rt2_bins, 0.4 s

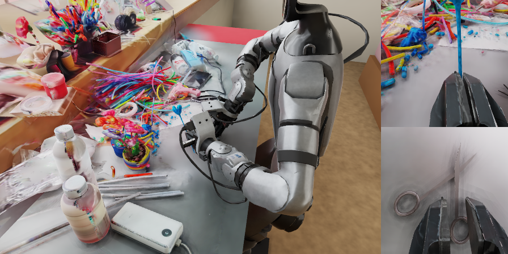R 195 -38 15, 42 25 -87, 52 -85 1, 14. L 250 52 75, 72 -64 -26, -66 -75 0, 2. Camera 74 593 557, 23 -74 -63, -95 -30 0

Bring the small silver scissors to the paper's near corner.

0 128 128 128 128 128 128 213 128 128 127 129 128 128 255
